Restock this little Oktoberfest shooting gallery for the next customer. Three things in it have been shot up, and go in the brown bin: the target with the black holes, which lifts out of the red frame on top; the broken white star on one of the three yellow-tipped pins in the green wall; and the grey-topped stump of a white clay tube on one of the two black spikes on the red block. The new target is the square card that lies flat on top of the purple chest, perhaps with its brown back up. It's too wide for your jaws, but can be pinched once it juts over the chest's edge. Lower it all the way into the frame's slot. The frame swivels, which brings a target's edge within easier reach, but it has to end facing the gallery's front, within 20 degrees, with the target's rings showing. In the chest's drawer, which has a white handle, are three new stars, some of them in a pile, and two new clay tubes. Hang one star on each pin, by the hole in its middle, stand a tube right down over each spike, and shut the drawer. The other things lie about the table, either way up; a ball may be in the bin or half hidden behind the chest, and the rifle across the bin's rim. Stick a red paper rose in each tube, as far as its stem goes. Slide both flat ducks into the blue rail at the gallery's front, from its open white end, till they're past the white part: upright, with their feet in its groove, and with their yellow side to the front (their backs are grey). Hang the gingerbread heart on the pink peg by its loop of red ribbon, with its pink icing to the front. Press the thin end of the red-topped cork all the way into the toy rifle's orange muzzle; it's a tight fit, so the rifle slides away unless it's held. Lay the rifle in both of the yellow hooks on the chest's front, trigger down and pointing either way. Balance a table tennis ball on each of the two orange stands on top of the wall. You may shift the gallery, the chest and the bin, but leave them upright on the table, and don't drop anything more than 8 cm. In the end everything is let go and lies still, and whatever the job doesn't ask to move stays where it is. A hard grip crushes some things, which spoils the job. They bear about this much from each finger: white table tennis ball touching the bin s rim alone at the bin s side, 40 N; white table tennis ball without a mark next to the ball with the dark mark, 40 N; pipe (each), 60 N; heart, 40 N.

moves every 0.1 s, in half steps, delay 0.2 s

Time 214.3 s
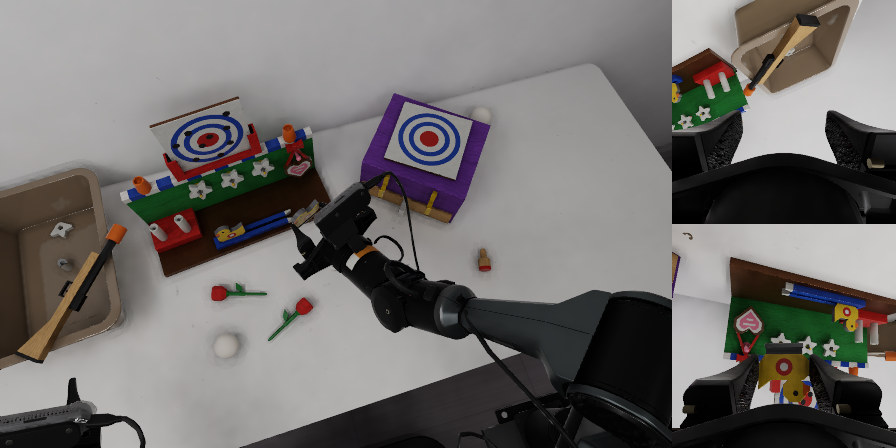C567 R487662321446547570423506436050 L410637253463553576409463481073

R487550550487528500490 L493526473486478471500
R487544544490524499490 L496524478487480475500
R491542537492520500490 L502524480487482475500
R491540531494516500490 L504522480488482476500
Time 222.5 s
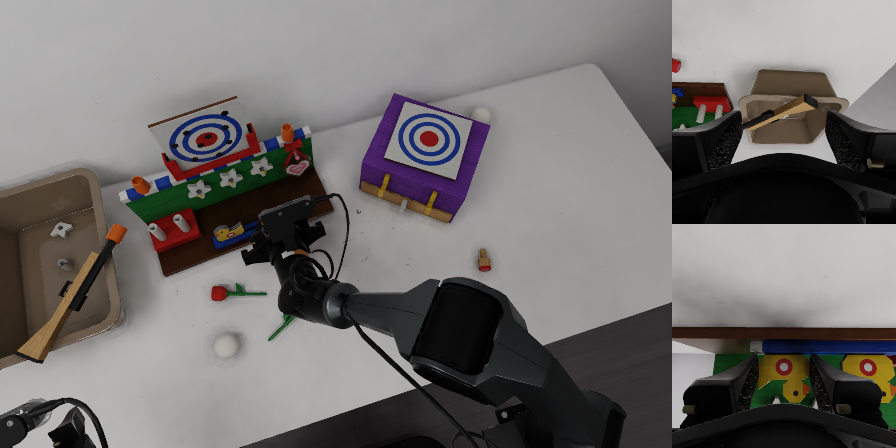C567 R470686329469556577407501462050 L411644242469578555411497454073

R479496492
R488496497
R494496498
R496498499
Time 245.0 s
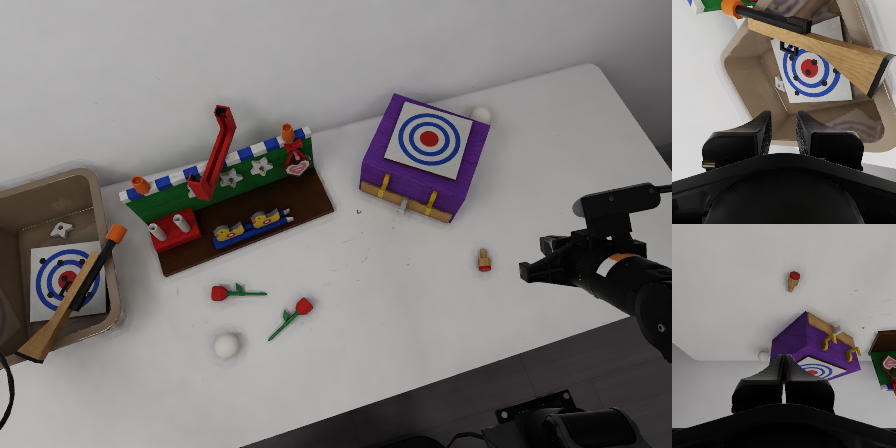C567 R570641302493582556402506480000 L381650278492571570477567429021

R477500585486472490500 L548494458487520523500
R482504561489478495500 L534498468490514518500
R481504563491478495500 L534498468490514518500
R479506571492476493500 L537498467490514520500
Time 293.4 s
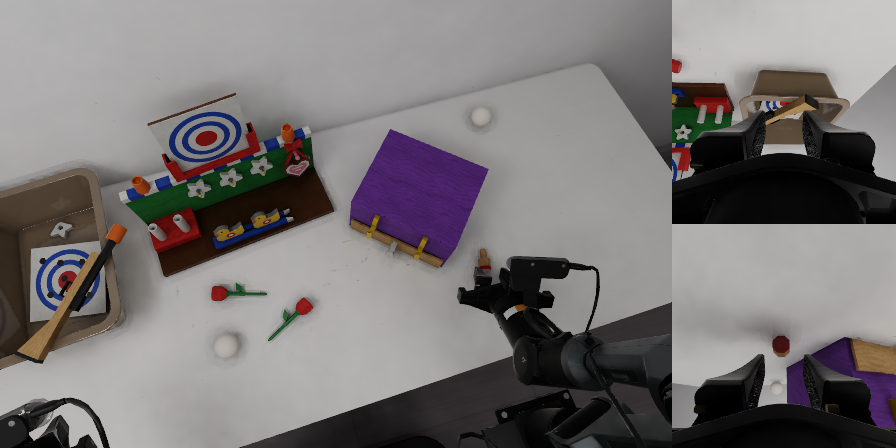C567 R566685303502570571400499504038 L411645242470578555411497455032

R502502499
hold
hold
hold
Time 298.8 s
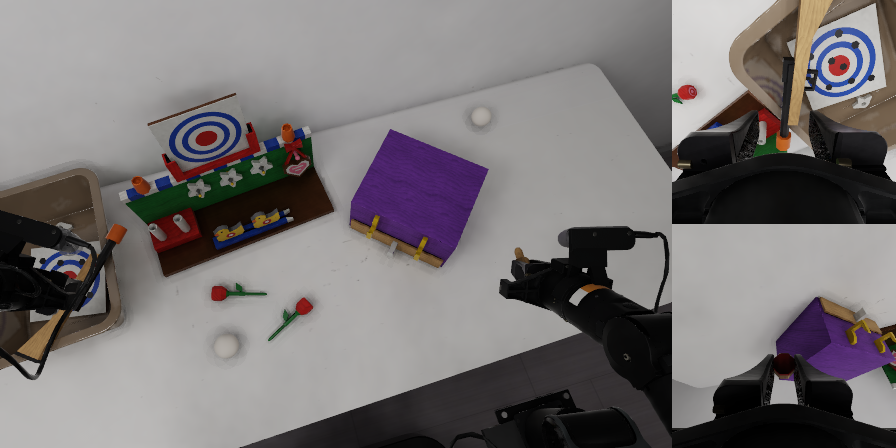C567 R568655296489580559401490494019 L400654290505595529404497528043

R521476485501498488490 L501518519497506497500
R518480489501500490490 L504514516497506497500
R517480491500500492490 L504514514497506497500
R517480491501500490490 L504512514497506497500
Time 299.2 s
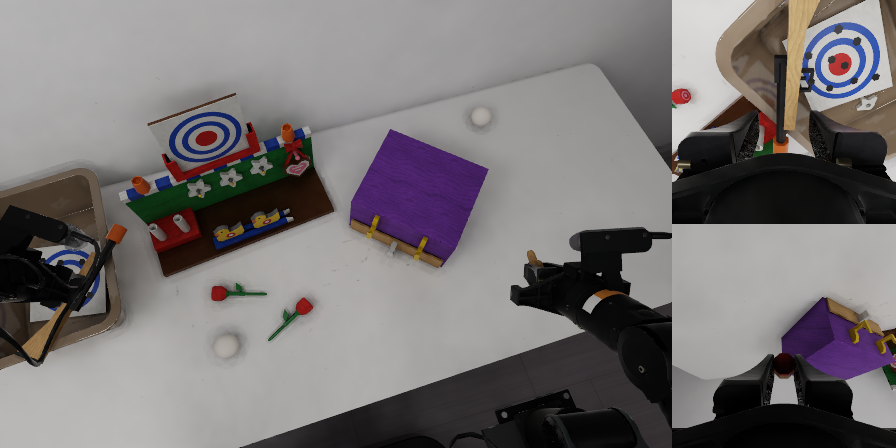C567 R570652294492581559400495493019 L399657293507596527405498530043

R515480490501500490490 L504514514497504495500
R515484490500500492490 L507512512497504495500
R511488493502500494490 L508508509
R507492496 L509502505
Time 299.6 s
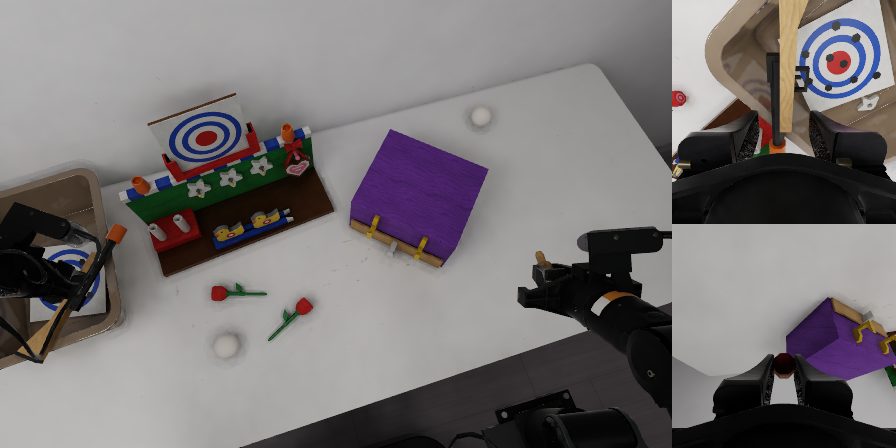C567 R572649293495581559400499493019 L398659295507596527405498532043

R507494498 L509500505
R507494498 L509500505
R507494498 L508500502
R505494497 L506500502
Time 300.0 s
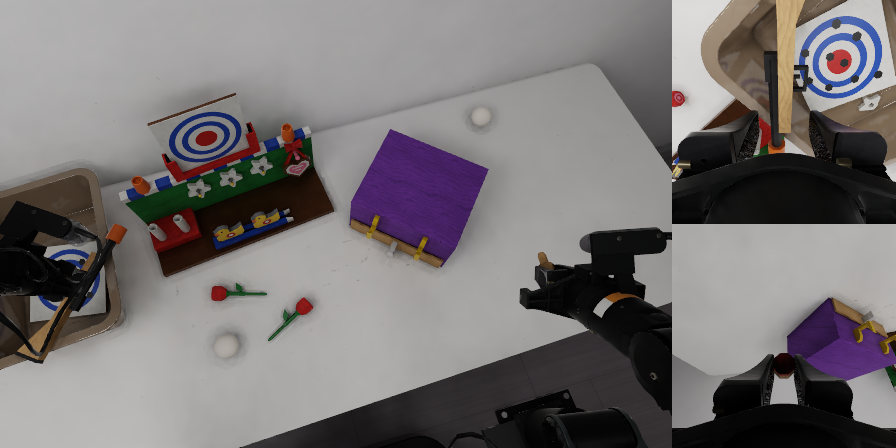C567 R572648292495581558400500493019 L398660296508596526406499533043

R504496499
R504498499
hold
hold
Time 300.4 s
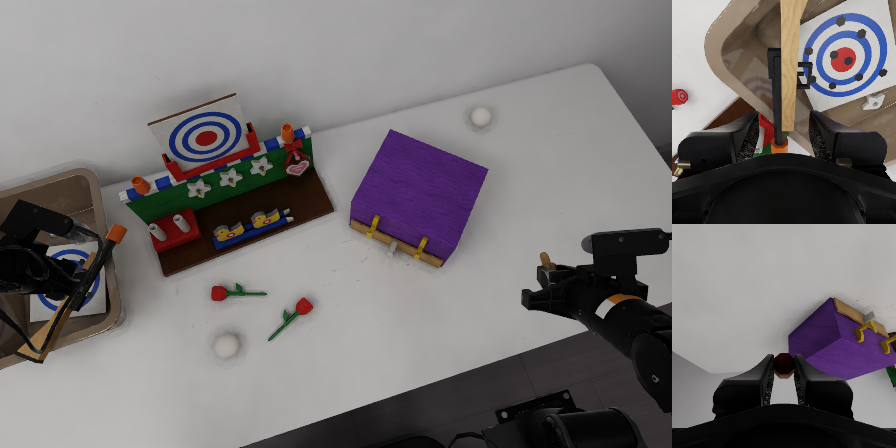C567 R573648292496581559400501493020 L399660296509596526406500533043

hold
hold
L501516504
L502528507
L502536509
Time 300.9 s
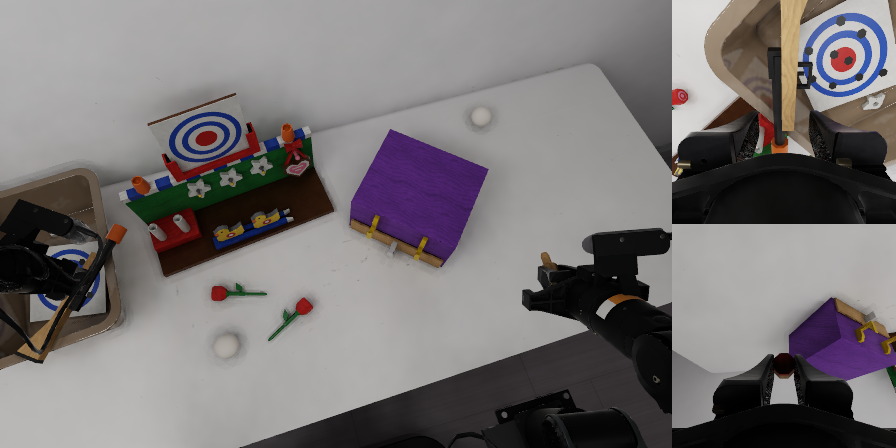C567 R573648292496581559400501493020 L399660296509596526406500533043

L502536507
L501528504
L501524502
L501522502
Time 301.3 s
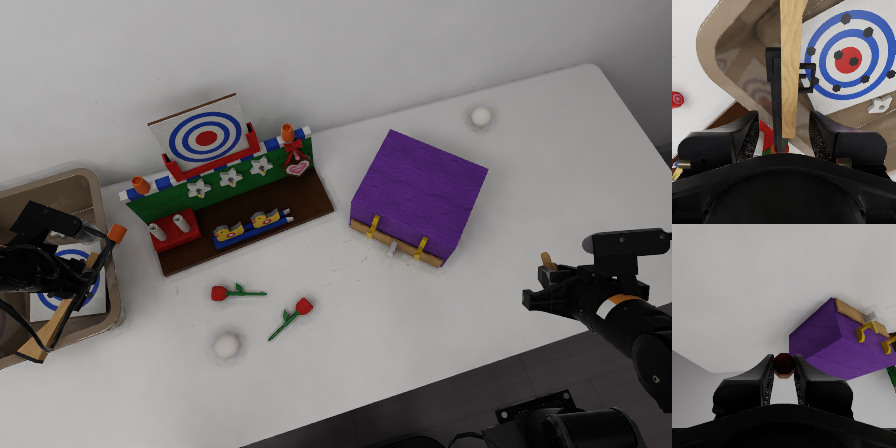C567 R573648292497581559400501493020 L399664297510596525406501534043

L501524502
L501526502
L501526502
L502520501
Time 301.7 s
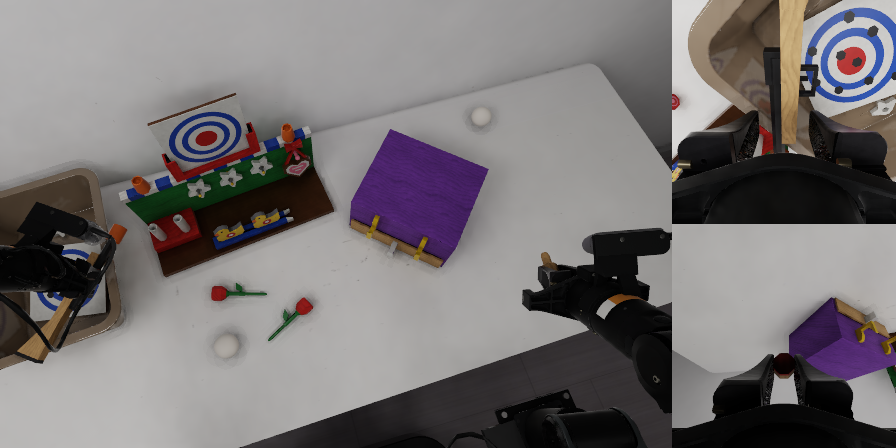C567 R573648292497581559400501493020 L400667298510596525406501534043

L501514498
L501508498
L499508498
L499508496
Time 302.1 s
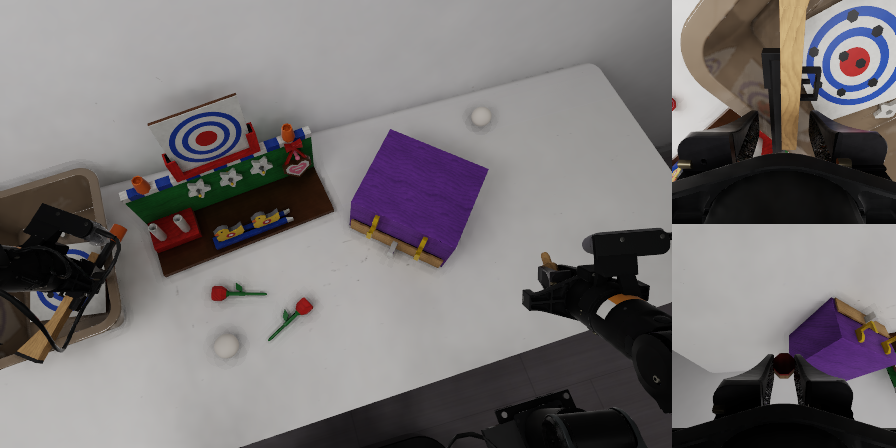C567 R573648292497581559400501493020 L400669299510596525406501534043

L499506496
L499504498
L500502500
hold
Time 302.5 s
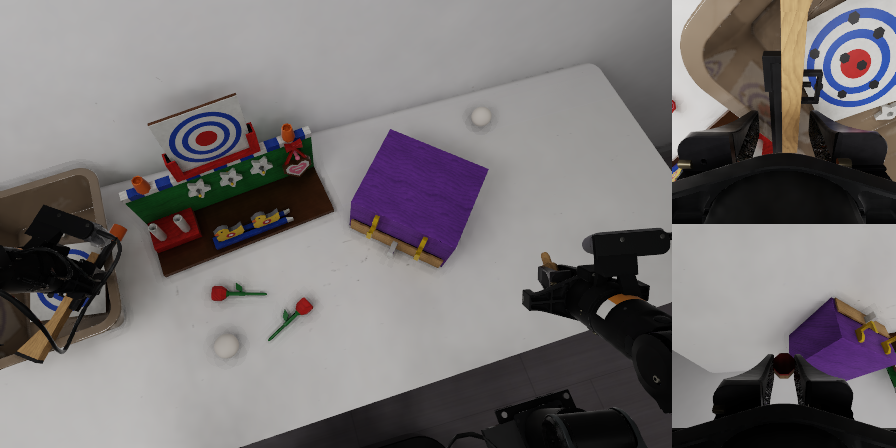C567 R573648292497581559400501493020 L400670298510596525406501534043

L500500500499500502460
L501500498499500502460
L501500498500500500472
L501500498500500500478
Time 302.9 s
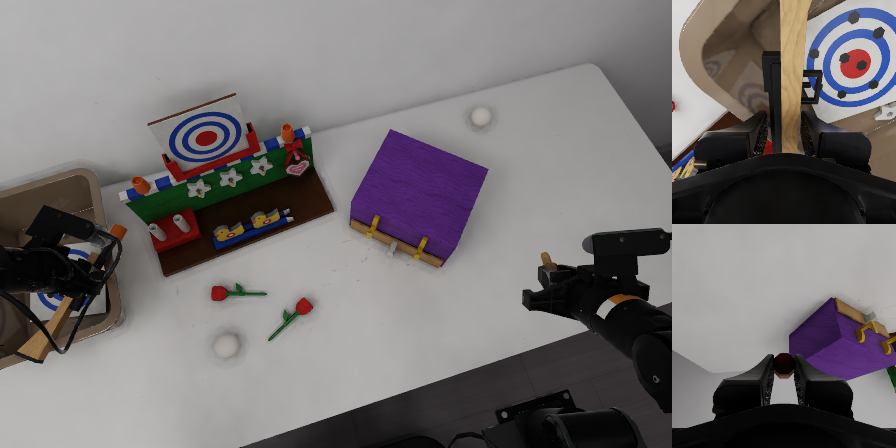C567 R573648292497581559400501493020 L400670299510596525406500534026

L499500498499500502478
L500500500500500500478
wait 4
R481498501499484498490 L499474498
R462498501497468495490 L497450495
R450498500498458493490 L521434492499508502490
R443498496500454494490 L545426490501516502490
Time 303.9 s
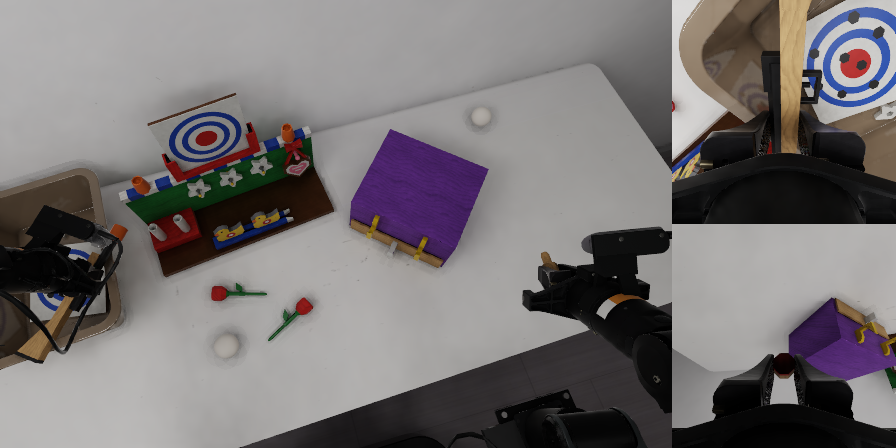C567 R573647292496580559401503489020 L400670298510596525406501534023

R456502495499466496490 L542438494503516503490
R460504494499470498490 L557458490503522503490
R460502494499470498490 L567472484503526503490
R456502493499468498490 L581480480503530503490
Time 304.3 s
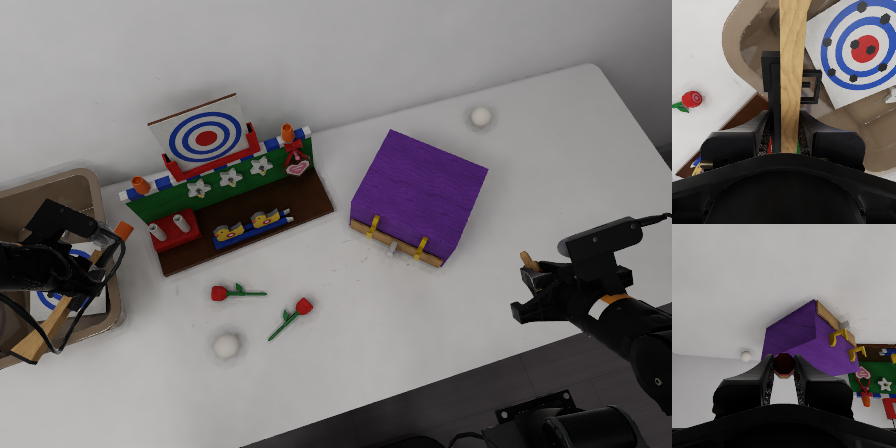C567 R566646292486580559406508468020 L406661297511596524408501540023

R468502497498476499490 L556486487504522501490
R468504495498476499490 L554486487506522502490
R464504494498474499490 L563486485508524502490
R461504492499470498490 L577484481510528503490
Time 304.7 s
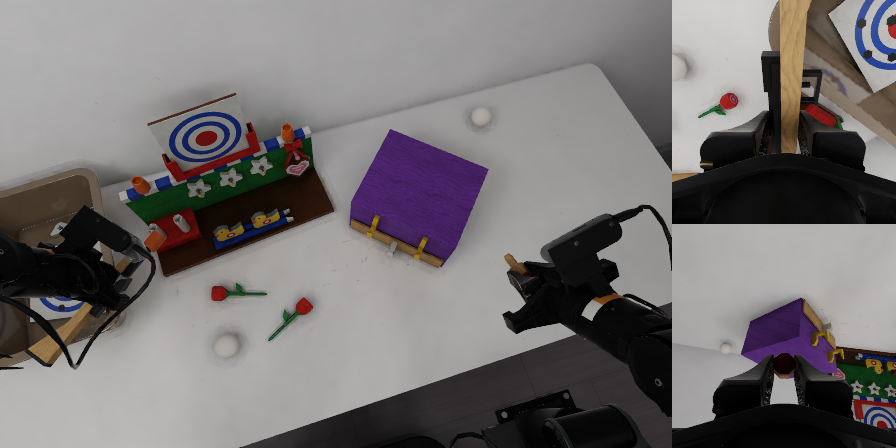C567 R561645291479579558412510454020 L417660293514597522415500553023

R469504493498478499490 L560486489508522502490
R467504492498476499490 L558486488510520501490
R463504491498474499490 L565486484510522501490
R459502490499468498490 L577486479512528501490
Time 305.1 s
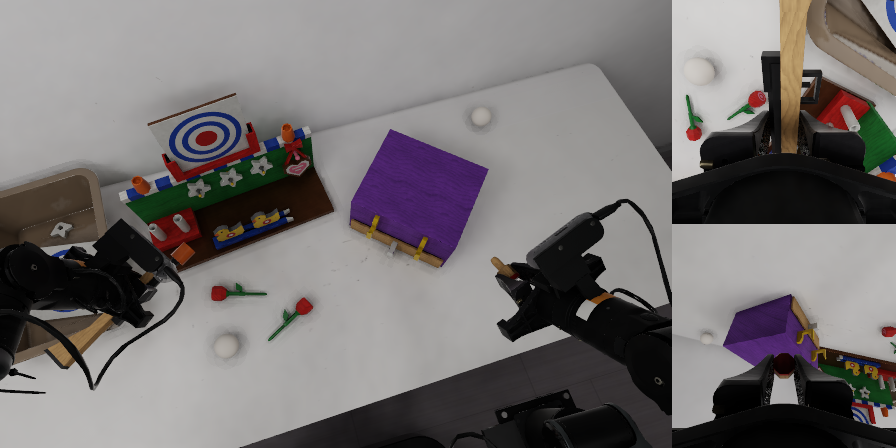C567 R557645290473579556418512444020 L427659290516596522423498564023

R469504493498478499490 L560486489510522501490
R467504490498476499490 L560486489511520499490
R464504489498474499490 L567484484513522500490
R458504487501468498490 L579484480515526500490
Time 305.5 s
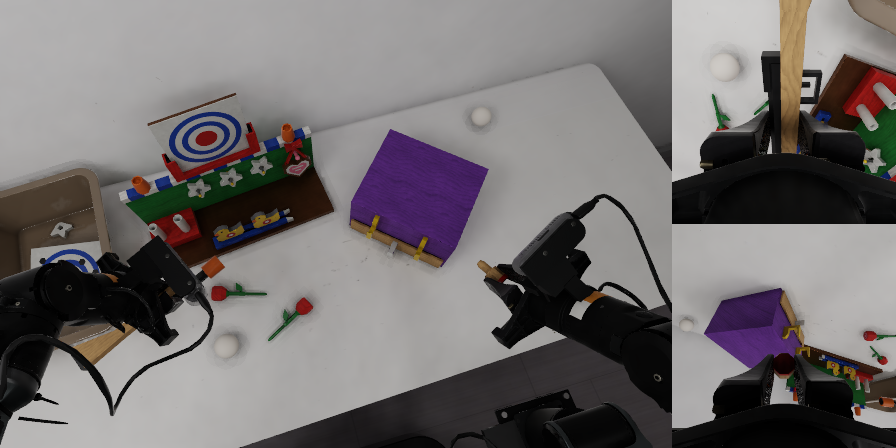C567 R552644289467578553428515432020 L439659286518596523433495574023

R467504490498476499490 L558486488513520500490
R465506490498474499490 L558484488513518500490
R459504490499468498490 L567482486515520498490
R460504488499468498490 L562482487515518498490
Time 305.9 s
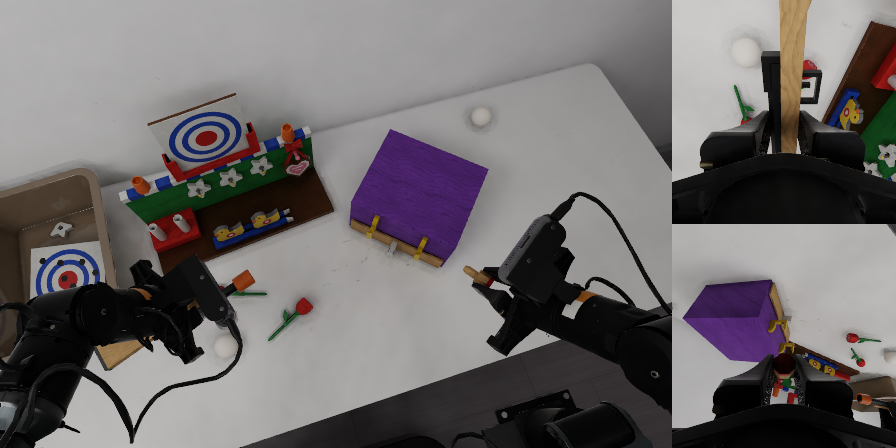C567 R547644288461578549439518423020 L449658282521595525443491582023

R454504486499464498490 L567482484516520496490
R447506482501458498490 L570480481518520495490
R441506480501452498490 L573480478518522495490
R439506480501450498490 L571478477518520495490
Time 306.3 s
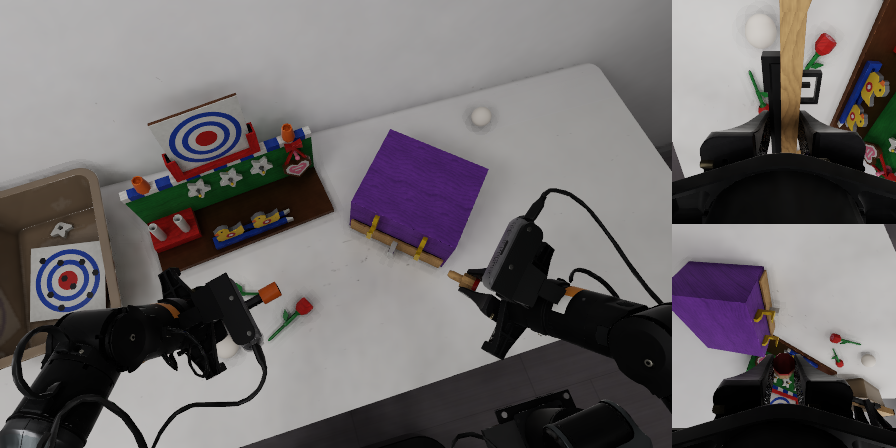C567 R542644287454578543454521414020 L460657279524593528452486587023

R439506480501450498490 L558480480516518494490
R438506477501450498490 L547482481514514496490
R438508477501450498490 L538484484512512495490
R437508475499448498490 L532486484509510497490
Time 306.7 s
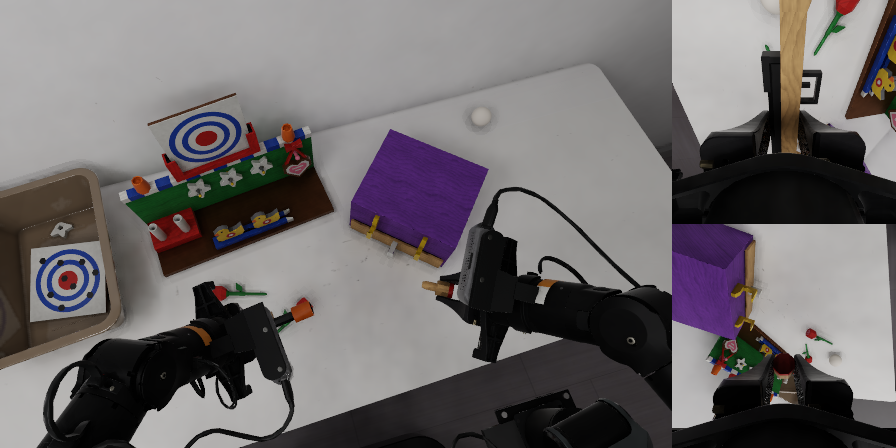C567 R533644285446578532479524405020 L470656274529590532463480591023

R435512472499448498490 L524486488509510497490
R436512471499450498490 L522486490507508496490
R455510476498466499490 L516486496507504498490
R459512477496474499490 L513488500505502497490
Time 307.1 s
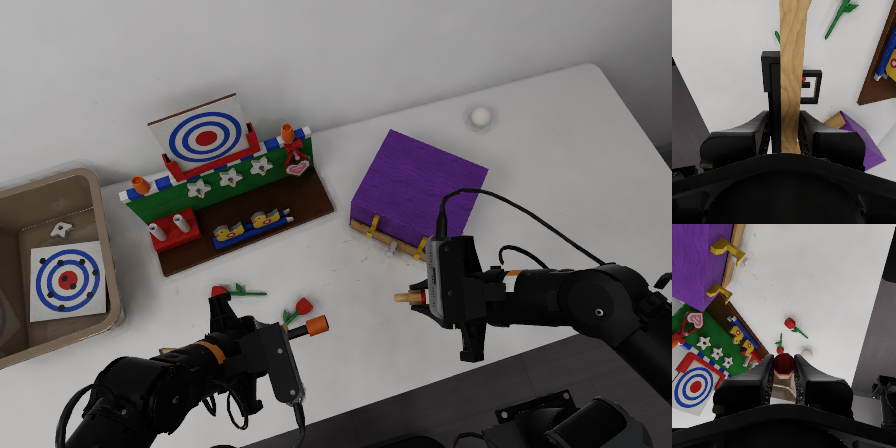C567 R523645282441579517507527404020 L475656270532589533469477592023

R458510479496480499490 L508488502
R458512479496482499490 L505488504
R463512485496486499490 L505488504505500497490
R470510489498488499490 L505488504
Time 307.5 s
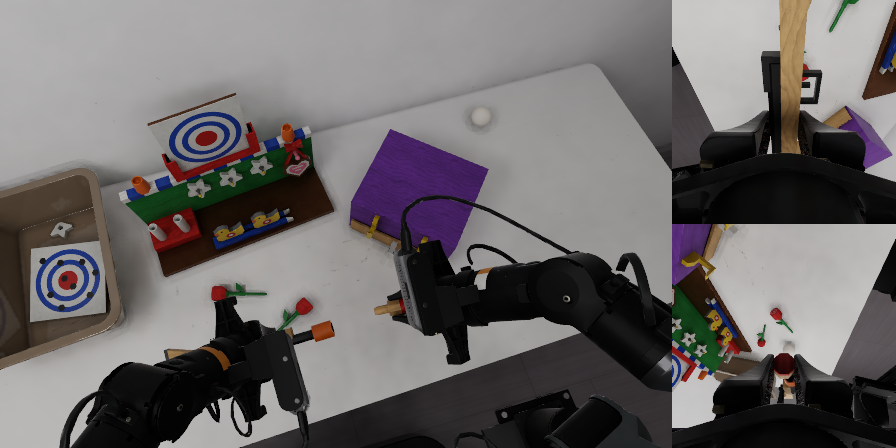C567 R517646279440580508523527406020 L476656269533588533471476593023

R474508490498494501490 L505488504
R476508491 L505488504
R475508493 L505488504
R475510493 L505488506
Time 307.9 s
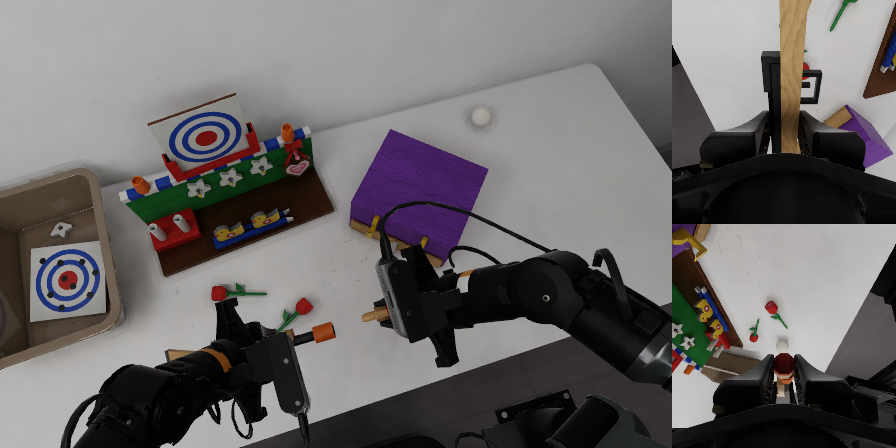C567 R513647278440580505529527408020 L477656269533588533471476593023

R477508493 L503488505
R483508495 L503490505
R488508497 L503492505
R493508496 L503494503
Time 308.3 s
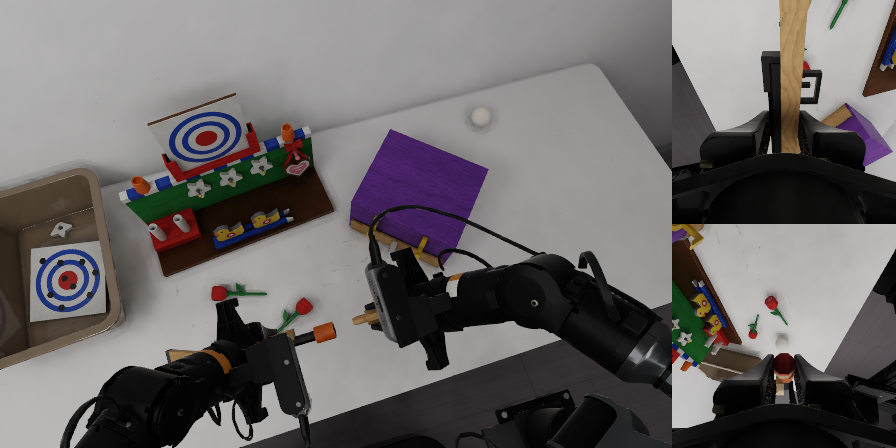C567 R510647277439579505529528409020 L477655269534588534471475592023

R495508496 L501496502
R495508496 L501496502
R495508496 L501496504
R497506497 L501496502
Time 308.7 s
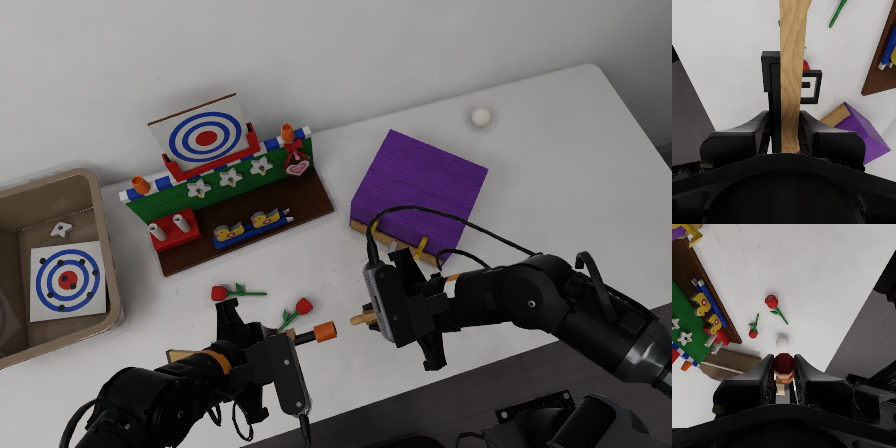C567 R510647277439579505529528408020 L477655269534588534470475592023

R499504498
hold
hold
hold
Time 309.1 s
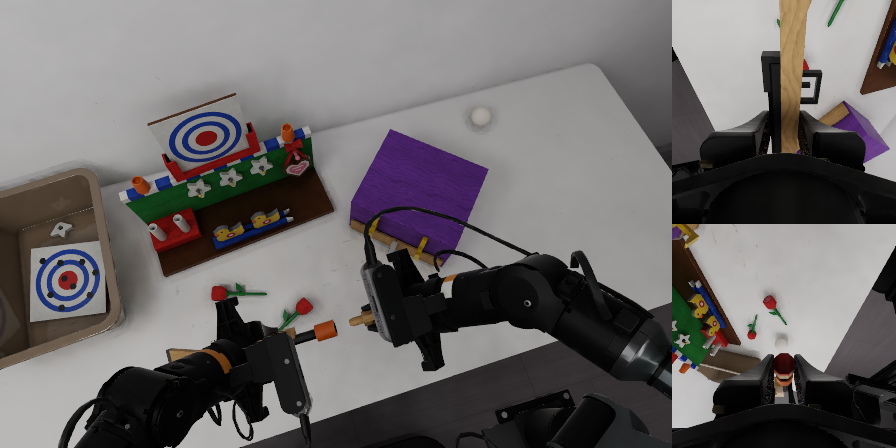C567 R509648277440580504529527408020 L477654269534587535470475592023

R492502498
R485504495498498501490
R480504496497498503490
R478500496
R480498498
R482498499
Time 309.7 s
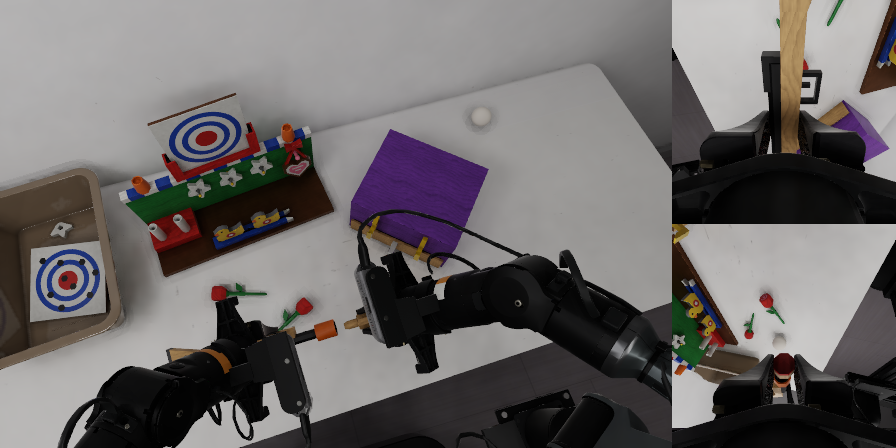C567 R507649276439580502529524407020 L477654269534587535470475592023

R482498499
R482498499
R484498499
R485498500
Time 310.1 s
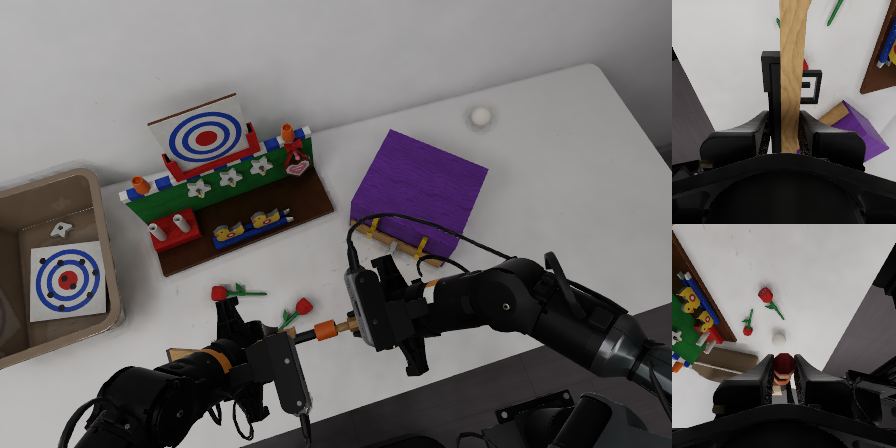C567 R504650275439579502529525408020 L477654269534587535470475592023

R482498497
R480498496
R481498494
R481498494
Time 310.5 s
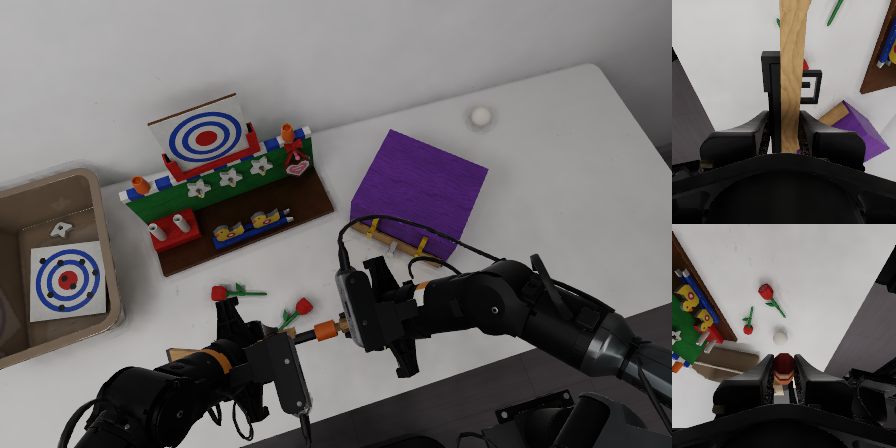C567 R502650275439579502528524407020 L477654269534587535470475592023

R483496495
R482496497
R480494496503498503490
R481494494 L503500503
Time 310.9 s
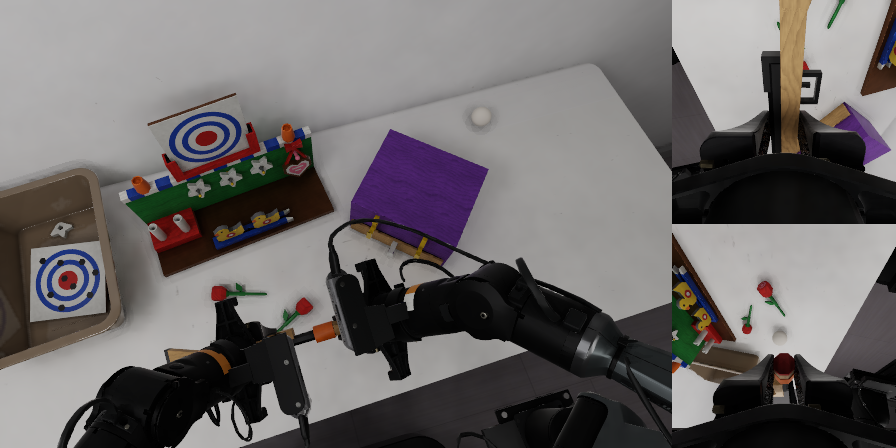C567 R499651274439579502528524407020 L477654269533588534471475592023

R483494495 L506498502
R485492495 L508496502
R487492494 L508496502
R487492494 L510496503
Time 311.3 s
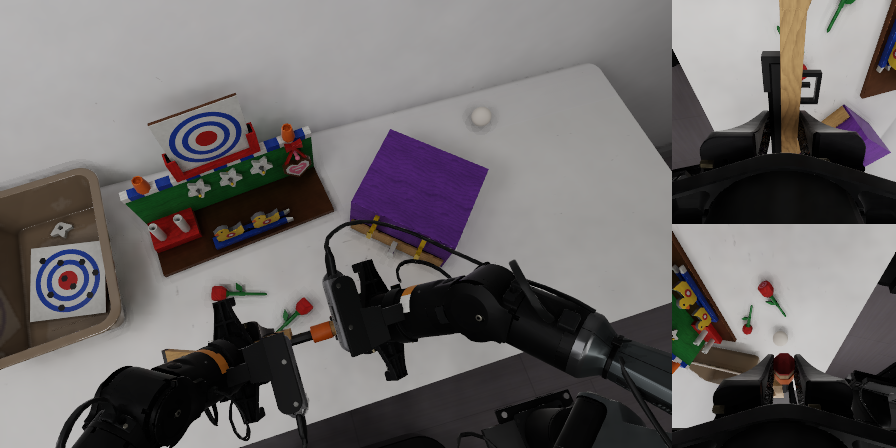C567 R499651274439580503528525407020 L476655269533588534471475592023

R487490494 L510496503
R487490494 L510496503
R487492494 L510496503
R487490496 L510496503
R487490496 L510496503
R487490494 L510496503
R487490496 L508496502
R488492497 L508496502
R488490497 L508496502
R488490497501496504520 L508496502
R488490497501496504520 L508496502
R488492497501498504515 L508496502
L496502501
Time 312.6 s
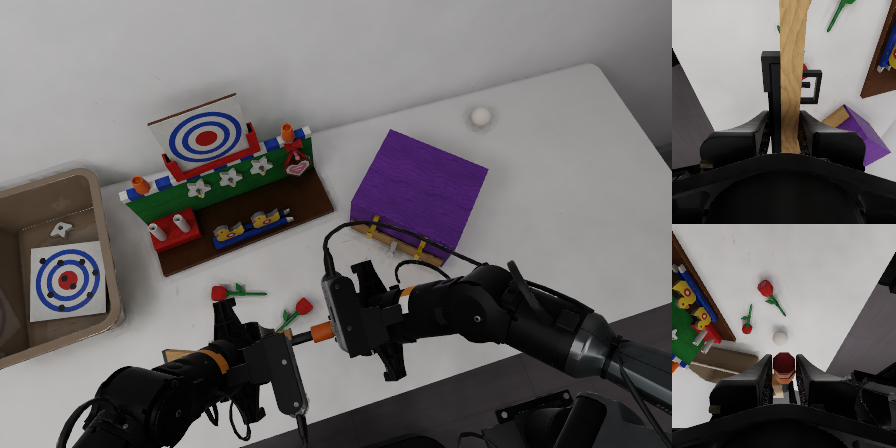C567 R498651274439580503528525407023 L476655269533588534471475592023

R505504504 L488506497
R508504502 L489506495
R508504502 L491506495
R506504502 L493506496
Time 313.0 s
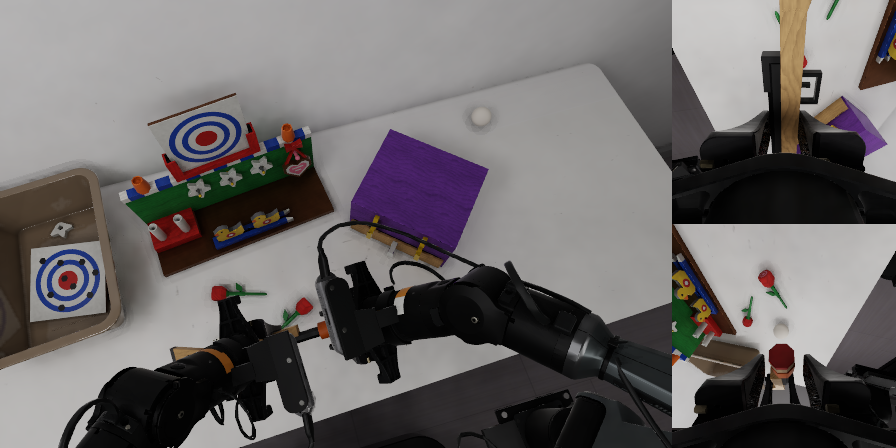C567 R496650273437578502528526408038 L479653270535586536470474592023

R506504500 L495504496
R506504500 L496504499
R504504499 L496502499
hold
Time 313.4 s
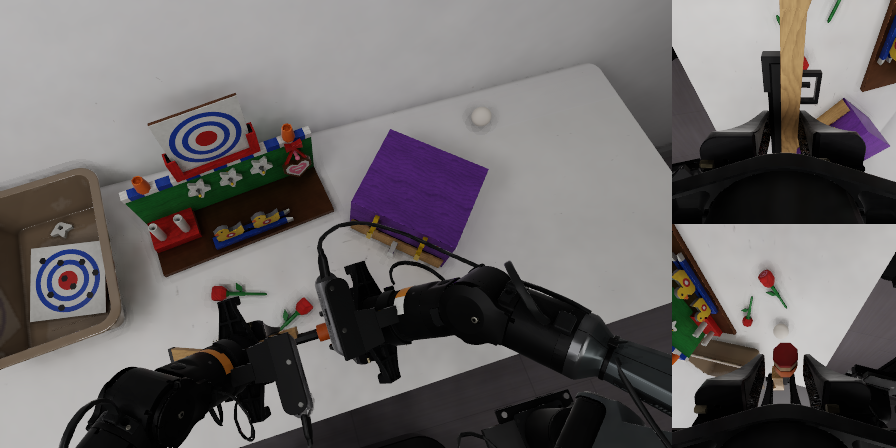C567 R496650273437578502529526408038 L478654269535587535471474592023

hold
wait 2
R524486505
R546474507
R566464509499500498500 L512500514500492494490
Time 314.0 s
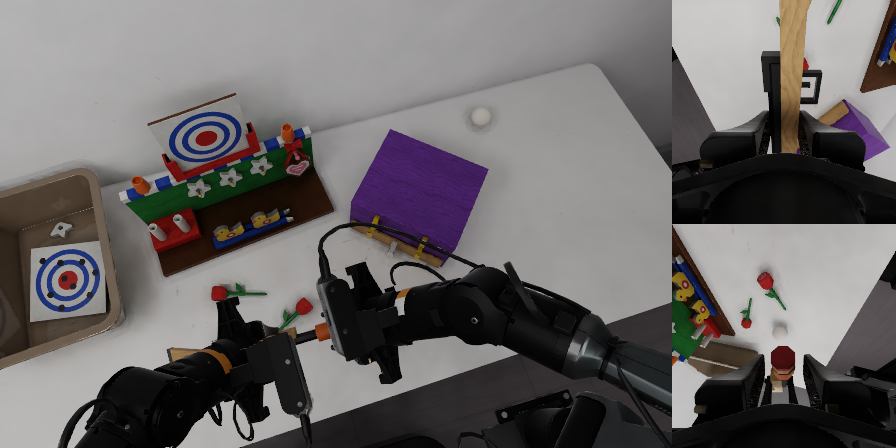C567 R496650273438578502529526408038 L478654269534587535471475592023

R574460505499500498500 L523500528502482486490
R563466504 L528500533503478484490
R564474511498514499500 L536498546502470478490
R565480519496530501500 L545498553501464475490
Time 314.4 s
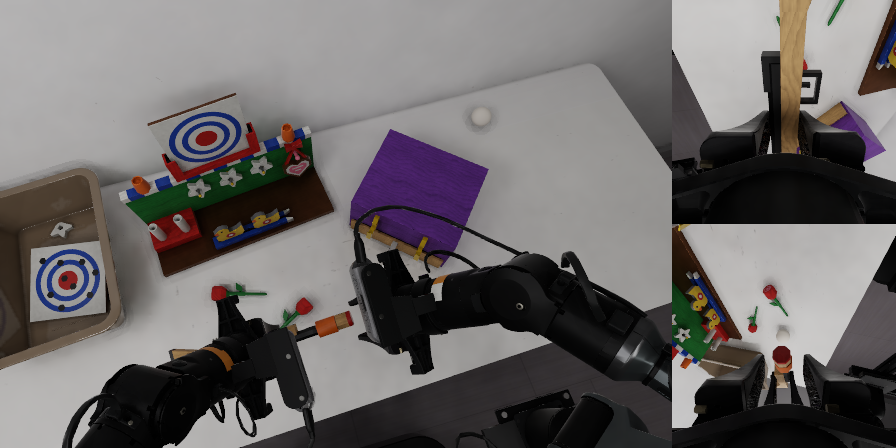C567 R505646276438578503527525407038 L478654270534587535468476591023

R565486526493540502500 L548500556500460471490
R563492527491546502500 L550502557501458469490
R562496525491546502500 L548504556501458469490
R560498522493548504500 L549504554501458469490
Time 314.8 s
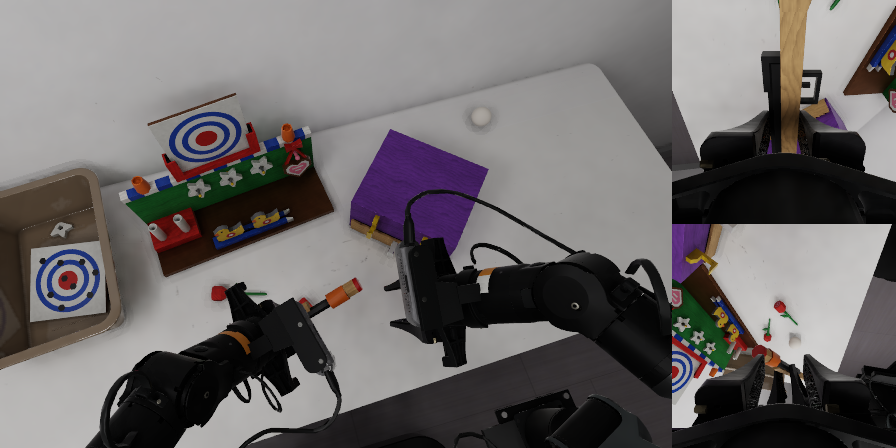C567 R516642279439578511514525404038 L483655277536583542449480584023

R560502522493548504500 L547504553501458467490
R558502521493548504500 L547502552501460467490
R558502523494548505500 L547502552504460466490
R558502523496548505500 L548500550504462464490
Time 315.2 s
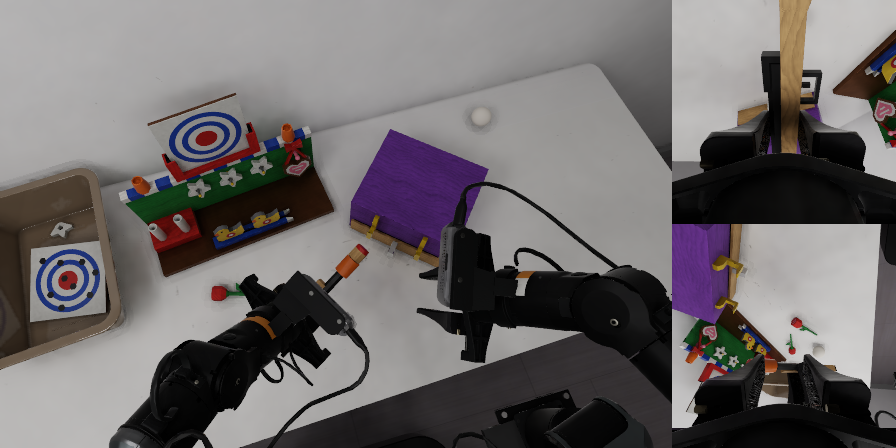C567 R528642283443579525485520403038 L490658286538578550427492568023

R558504523496548505500 L547498547505462462490
R558504521496550505500 L547496547505464462490
R559506520499550504500 L545494545506464460490
R559506520499550504500 L545492545506466460490
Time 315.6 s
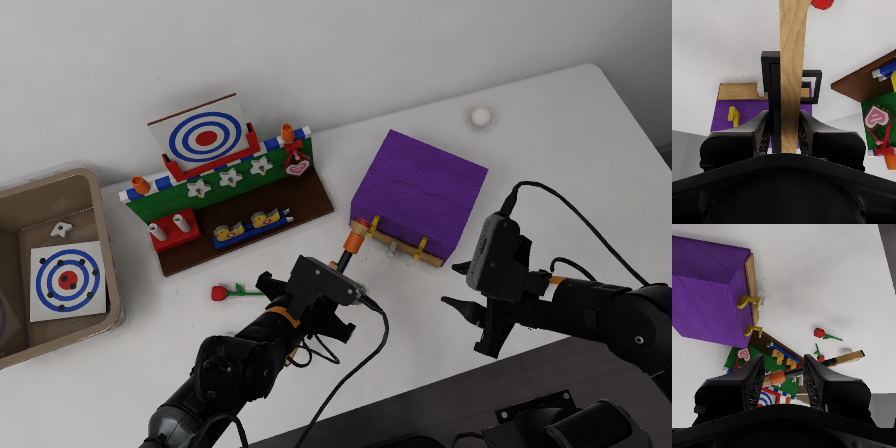C567 R538643287451579537460517410038 L497660292539571559414506551023

R561506520499550504500 L544490542506468458490
R559506518496550505500 L544486540509470457490
R558506517496548505500 L546482536509474457490
R554506514496546505500 L546478535509474457490
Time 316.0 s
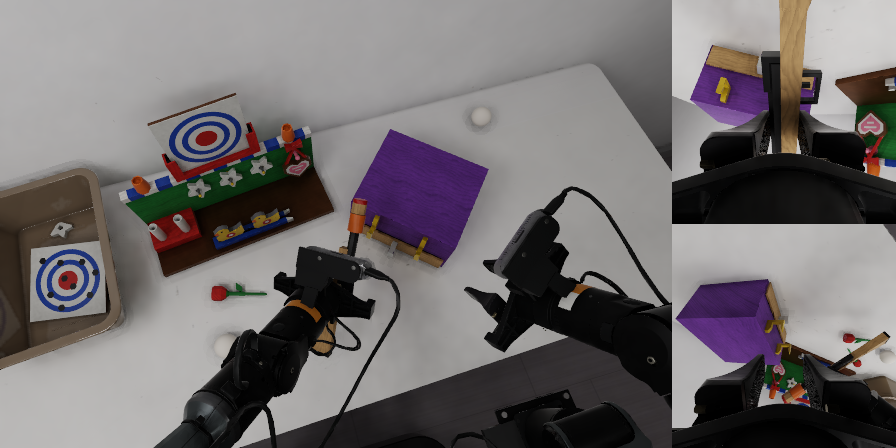C567 R548645289462579547436514424038 L502661299540562567408524532023

R550504513496544505500 L542476533509474457490
R547504512496542505500 L541476531509474455490
R542502513498540506500 L537476530507474454490
R540500512498538506500 L535476529507474454490
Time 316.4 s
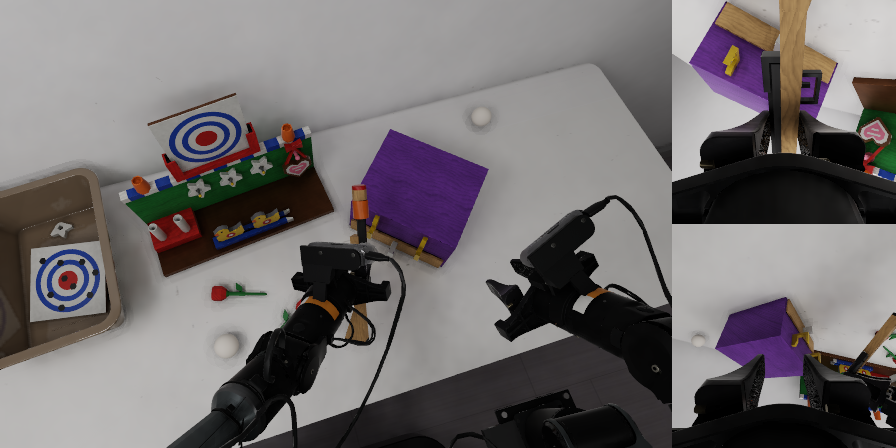C567 R557646290473581553419510442038 L508660304541552575412542519023

R536498511500534506500 L533474529507476454490
R533498510500532506500 L532472526507476454490
R529498507500530506500 L528474525506476452490
R527498506500528506500 L526474524506476452490
